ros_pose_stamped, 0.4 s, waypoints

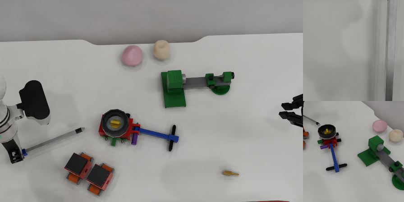R 359 -273 191, 30 59 -75, 89 -45 0, 16. L 338 362 43, -7 14 -99, -93 -35 1, 14. Camera 95 37 796, 45 -2 -90, -5 -100 0
right_pose: {position: {x: 0.3586, y: -0.2729, z: 0.1906}, orientation: {x: -0.795, y: -0.491, z: -0.303, w: 0.187}}
right_gripper: {position: 0.0164}
left_pose: {position: {x: 0.3382, y: 0.3625, z: 0.0432}, orientation: {x: -0.820, y: 0.567, z: 0.066, w: 0.037}}
left_gripper: {position: 0.0138}

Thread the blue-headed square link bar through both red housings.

right_pose: {position: {x: 0.3588, y: -0.2730, z: 0.1907}, orientation: {x: -0.796, y: -0.490, z: -0.303, w: 0.186}}
right_gripper: {position: 0.0158}
left_pose: {position: {x: 0.3618, y: 0.3732, z: 0.0478}, orientation: {x: -0.729, y: 0.681, z: 0.051, w: 0.049}}
left_gripper: {position: 0.0000}
